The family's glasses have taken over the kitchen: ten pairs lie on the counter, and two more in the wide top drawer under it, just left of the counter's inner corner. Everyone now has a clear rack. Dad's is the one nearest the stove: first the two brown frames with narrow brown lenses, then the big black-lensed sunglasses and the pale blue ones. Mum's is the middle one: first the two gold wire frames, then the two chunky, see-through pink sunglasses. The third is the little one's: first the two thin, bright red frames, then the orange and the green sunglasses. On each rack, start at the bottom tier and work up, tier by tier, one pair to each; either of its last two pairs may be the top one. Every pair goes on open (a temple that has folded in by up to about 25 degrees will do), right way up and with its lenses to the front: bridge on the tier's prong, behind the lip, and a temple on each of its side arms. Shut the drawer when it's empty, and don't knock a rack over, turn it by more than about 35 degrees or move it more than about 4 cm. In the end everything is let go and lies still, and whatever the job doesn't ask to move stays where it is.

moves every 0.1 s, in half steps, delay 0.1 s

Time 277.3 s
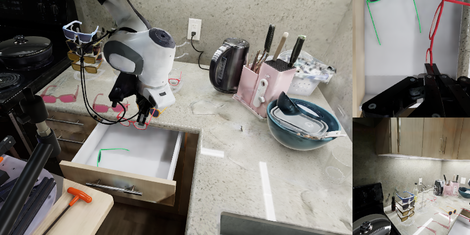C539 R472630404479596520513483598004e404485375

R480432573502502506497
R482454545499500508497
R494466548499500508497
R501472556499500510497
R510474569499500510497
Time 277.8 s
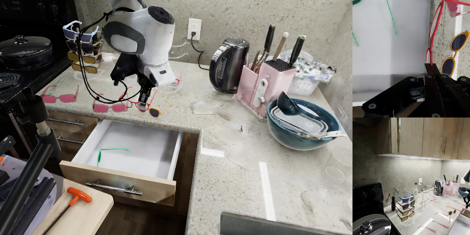C539 R473621418481595524513479597004e400482374

R508482553497500510497
R516492553495500508497
R522496556493502507497
R529498567495502510497
R522498552495500510497
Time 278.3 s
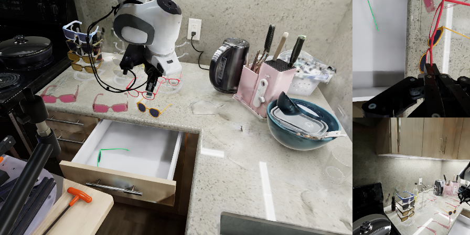C539 R478618430481595526513476596004e402485377

R526500556495500510497
R529500561495500508497
R534496571495500508497
R526496556495500508497
R525498558493500507497
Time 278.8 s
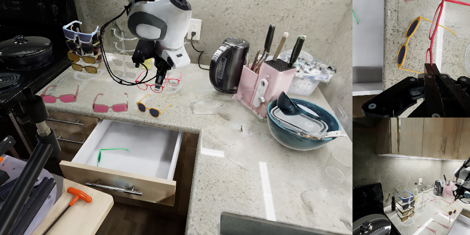C539 R485617443480594527512475596004e406492382

R527500562493502507497
R533500569493502507497
R532502579493500507497
R530506579493500507497
R524508570493500507497
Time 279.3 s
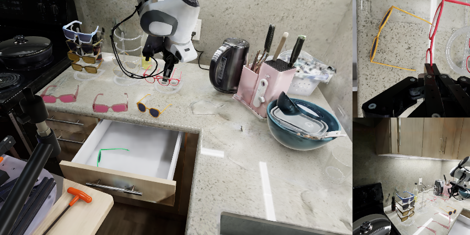C539 R491617457480594529513473595004e411501387

R519508560494500505497
R516506549496500506497
R511504541496500506497
R507500533496500506497
R502498524494500505497
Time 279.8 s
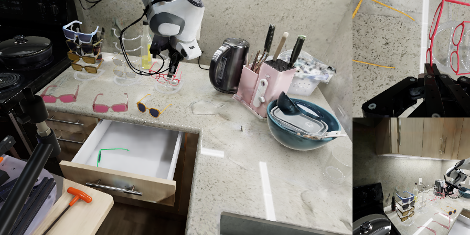C539 R496619469480593531513471595004e415511390

R499496518494500505497
R497496516494500505497
R495496514494500505497
R495496512496500506497
R495496512496500506497
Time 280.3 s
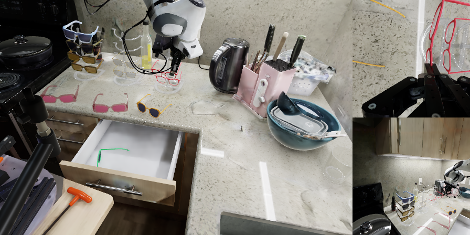C539 R497620474480593532512470594004e417515391

R493496507494500505497
R492494503494500505497
R488494499494500505497
R486494497494500505497
R486492495494502505497
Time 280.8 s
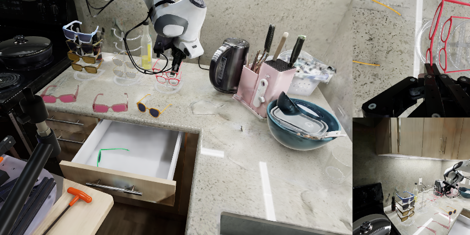C539 R498620476480592533512469594004e418518391

R487492493492502505497
R489494493494500505497
R493494493494500504497
R496496496
R498498496
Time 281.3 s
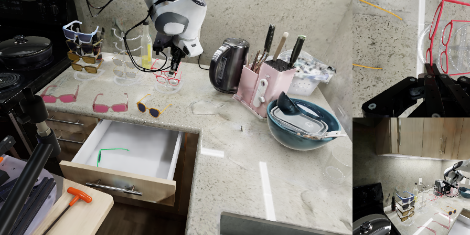C539 R497619476478593531513472595004e418518391

hold
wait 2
R501502510
R502502522
R505504537
R508508547502500500497
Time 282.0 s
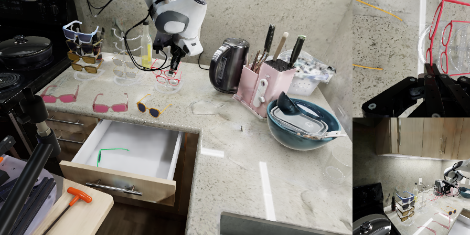C539 R496619477478593530514473595003e418518391

R512512549504500498497
R514514547508500499497
R515514541510500497497
R515510539512500497497
R515508539514502495497
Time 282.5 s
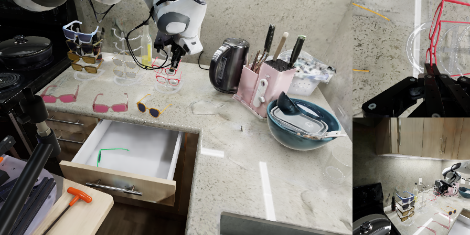C539 R497620483478592532513470595003e420524392

R517506543519502493497
R516506545519502491497
R516508545521502492497
R515508543519500493497
R515508539519500493497
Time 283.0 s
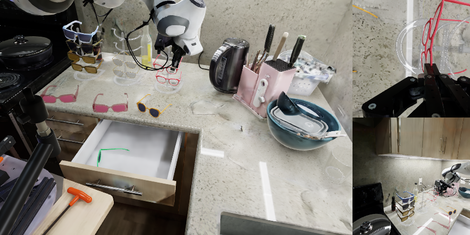C539 R498620488480591537514465593003e421527392

R515508533517500493497
R515508533517500493497
R515510535519500493497
R514508531517500493497
R512508529517500493497
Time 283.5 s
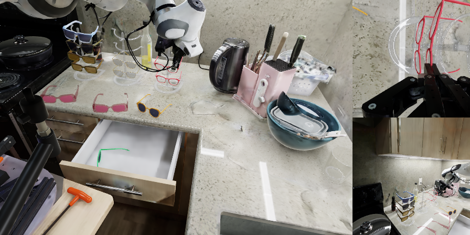C539 R499621491481589542513460591003e421529392

R512508527517500493497
R510506525515500493497
R509506519513500493497
R509506517510500495497
R507506515508500495497
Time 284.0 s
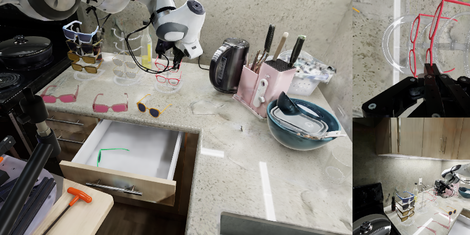C539 R500621493482587545513456589003e422529392

R507506513508500495497
R505506510506500496497
R502504506
hold
hold
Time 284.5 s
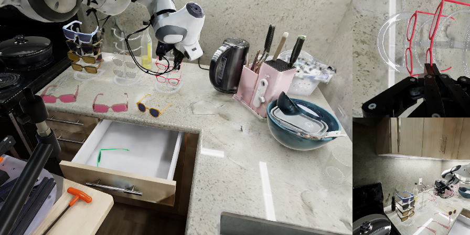C539 R501622495483586549512453587003e422530392

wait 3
R498504502
R498508506500502500497
R498510506
R498514506
R498518504500502502497
R500516502
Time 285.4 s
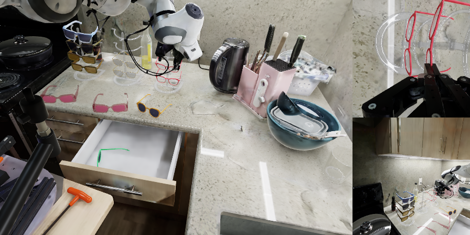C539 R500623496484585549512452587003e422531392

R502512502
R504506502
R504502502
R504502502
R504502502
R504502502
R504502502
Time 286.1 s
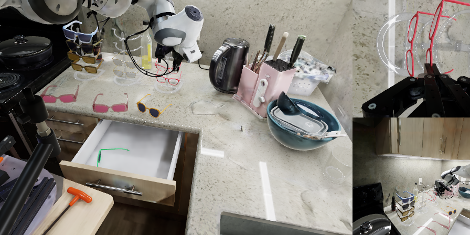C539 R500625496483585549512452587003e422532393

R504502502
hold
hold
hold
hold
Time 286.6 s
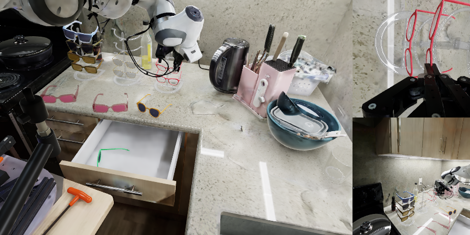C539 R501625496484585550513452587003e422533393

hold
hold
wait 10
R498500498500498500514
R498500498500498500513
R498500498500498500512
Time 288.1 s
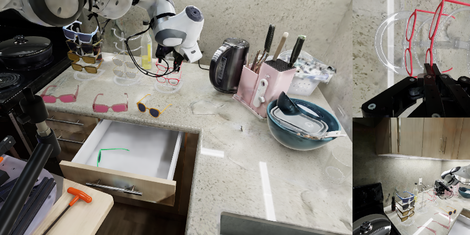C539 R500625496483585550513452587010e422533393

hold
R502494498
R502494498
R502494498
R500494498
R500494498
R498496500
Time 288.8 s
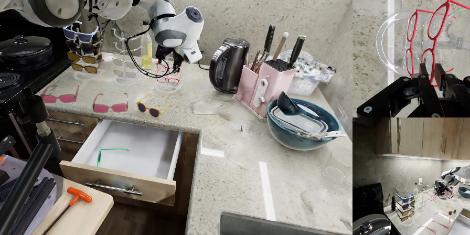C539 R500625496483585550513452587017e422533392

R498496500
R500484494
R503474488
R504462472
R502456456
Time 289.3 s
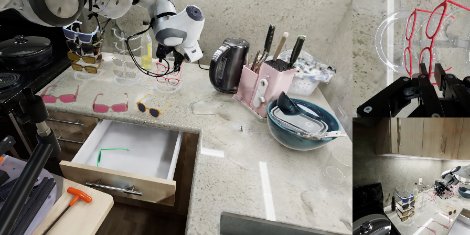C539 R501623496484585550512452587017e422532392

R492460431498498500513
R483464412496496500513
R471474411495490494511
R465482417493484487500
R459492434492476479500
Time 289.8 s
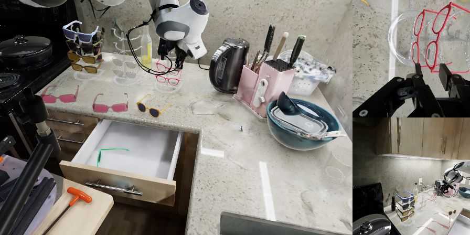C539 R502617486482586549507452587030e421520389

R460500451488472471500
R459506465487466467500
R460508471487464465500
R466508471485462465500
R473508468485462465500
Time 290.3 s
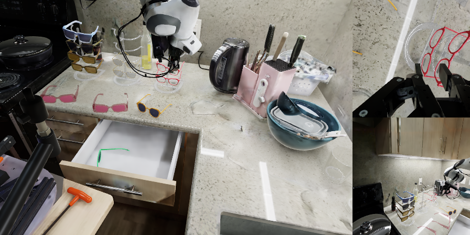C539 R495617480485591540480458589030e416510389

R479506466485462465500
R481504468485460467500
R481504468484460469500
R480502470484458469500
R480502472484458469500
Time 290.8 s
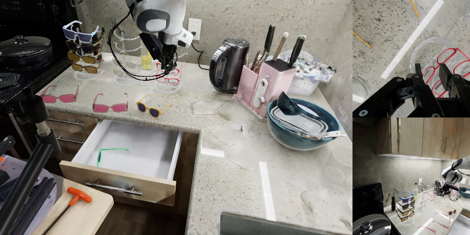C539 R489618477492596528450472582030e411506390

R480502472484458471500
R480500472484458473500
R480500474484456473500
R482498474482456474500
R480498474482456474500
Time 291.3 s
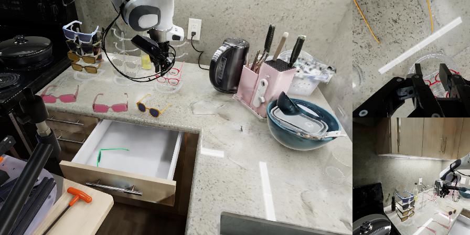C539 R484620474498599516425489565030e405503392

R480498476482456476500
R480498478484454477500
R482498478484454479500
R482498478482454480500
R482496480481454482500
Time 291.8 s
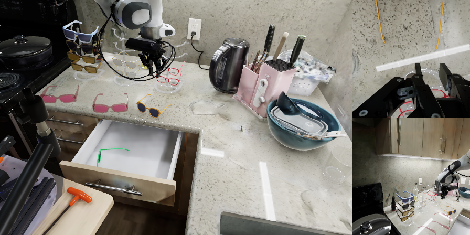C539 R479621471506600503408504540030e401501393

R480496480481454484500
R478496480479454486500
R478496480477454488500
R476496480477454490500
R474494480475454490500
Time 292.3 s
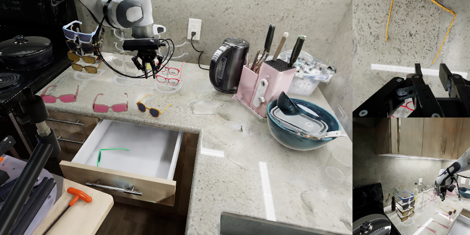C539 R475622468514599492402515509030e396500395

R474494478475454492500
R474494478474456494500
R474494480474456496500
R474492480472456498500
R474492480472456498500
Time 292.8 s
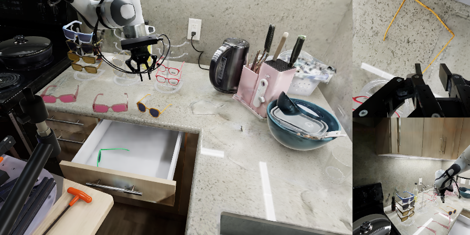C539 R470624465522596480404517477030e393500397

R473494482472456500500
R473496484472456500500
R473498486470456502500
R471500486470458504500
R471502488470458504500
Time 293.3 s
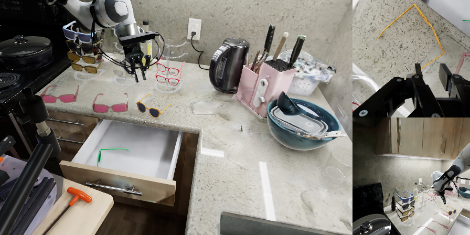C539 R465623461528591469415509448030e389500398

R471506492469458506500
R472508494469458506500
R474514494469460508500
R478518494469462508500
R491526493475470506500
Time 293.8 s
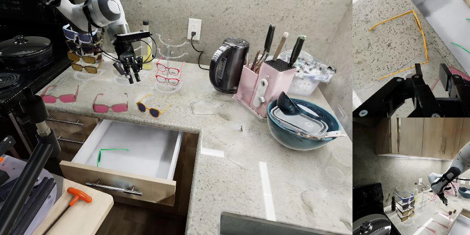C539 R459623458534585458431492428030e386501399

R500532494484478503500
R506534496488486501500
R506528500494492502500
R508524503496494500500
R510520505
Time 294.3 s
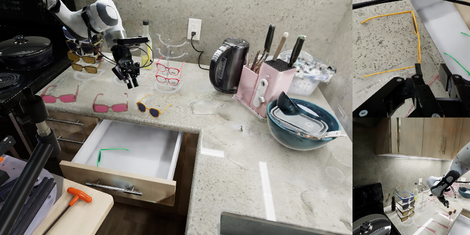C539 R458627454536581453440482422030e386503401

R511520507
R512522505
R514524505
R511522507
R509518511
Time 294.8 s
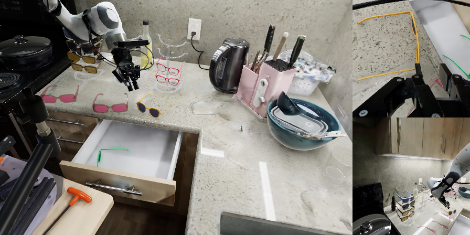C539 R459629452537580452441480422030e386504401

R509514515
R507512517506498500500
R507512517506498500500
R507512517
R507510513
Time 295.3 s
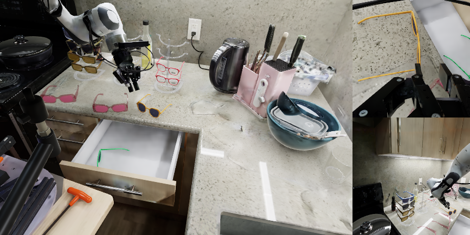C539 R459630453537580453441481421030e386505402

R503508508
R502504504
hold
hold
hold
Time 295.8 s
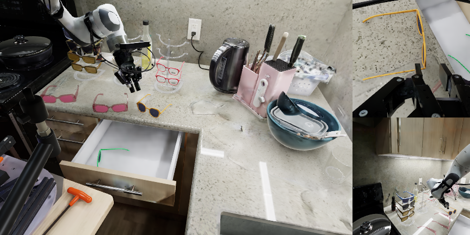C539 R461632454538580454442482421030e387506402

R496500500
R496500500
hold
hold
hold
hold
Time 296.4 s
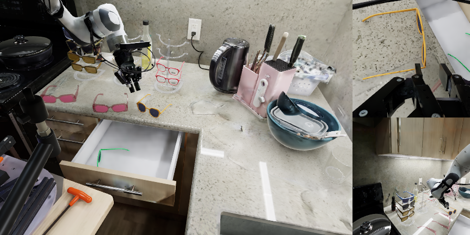C539 R460632454537581454441482421030e387506402

R509520485
R516540473
R521548468500502500500
R521552466
R519548469
R516540475
R512532479
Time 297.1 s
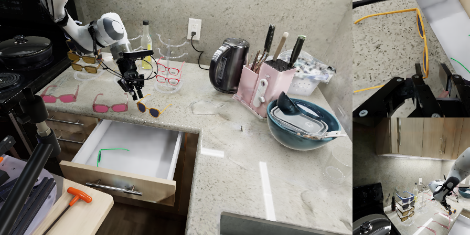C539 R464639450536581453441481421030e389509403

R507522483
R505518484
R505516486
R505516486
R505518484
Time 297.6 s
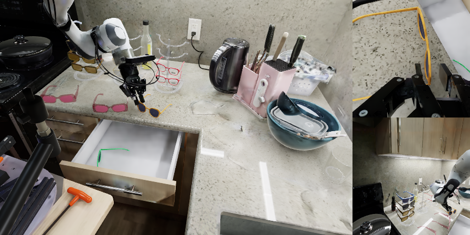C539 R466643448536581453441481422030e390511404

R505518484
R505514486
R503510488
R501506492
R500504494
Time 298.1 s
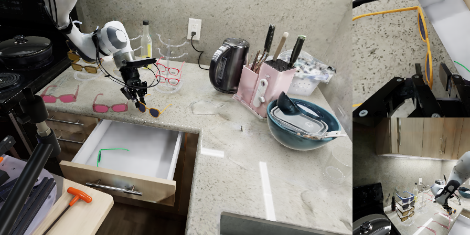C539 R467645446536581453441481422030e391513404

R500502494500500498470
R500502494500500498470
R500502494500500498473
R500502494500500498483
R500500496500500498494
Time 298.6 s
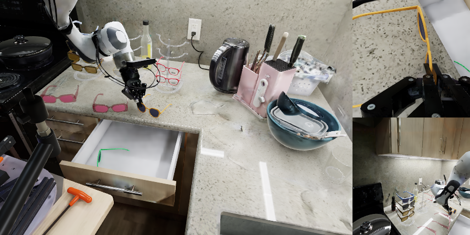C539 R466646446536581453441481422006e391513404

R500500496500500498495
hold
hold
R496500498
R496500498
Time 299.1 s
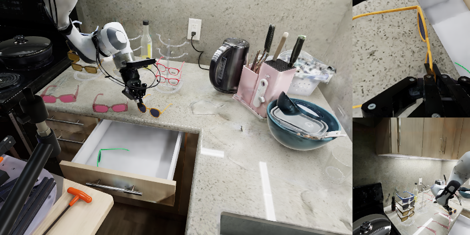C539 R467646446537580453441482421005e391512404

R496500498
R496500498
R496500498
R496500500
R496498500
R496500500
R496500500
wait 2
R498482500
R498466500
R500438502
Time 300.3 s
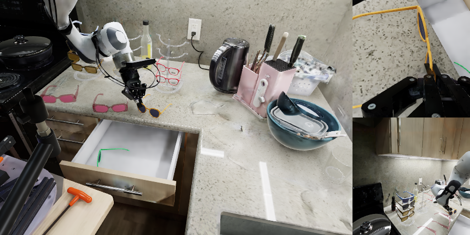C539 R466646445537581454441482421005e391511404

R504412504
R507386509500498500496
R509368513500494502496
R514360527502490502496
R517360539504486504496
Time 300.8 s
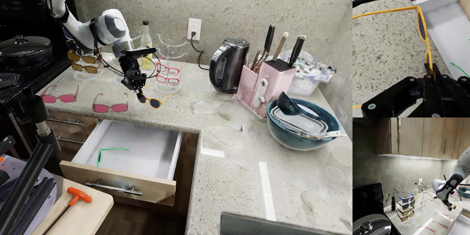C539 R467632448537582456441484421005e390504400

R522364554504482504496
R525370564505480506496
R530386575504480504496
R535400583504482504496
R535428589500488502496
